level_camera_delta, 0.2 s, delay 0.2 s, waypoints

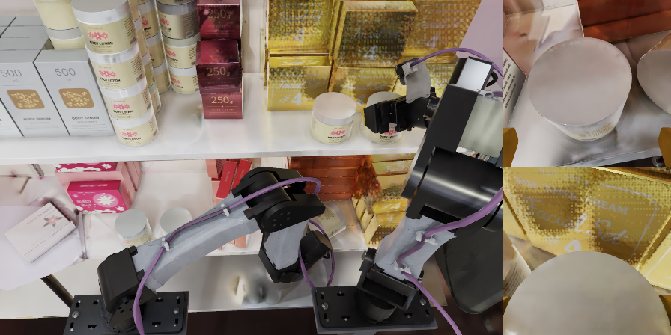R 293 498 623, -34 47 81, 92 -2 40, 92. L 104 880 538, 5 53 84, 99 10 -12, 92. Camera 567, 0 75 67, 100 0 0

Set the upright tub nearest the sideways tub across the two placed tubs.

R503508499494503502501 L497519523501495497501
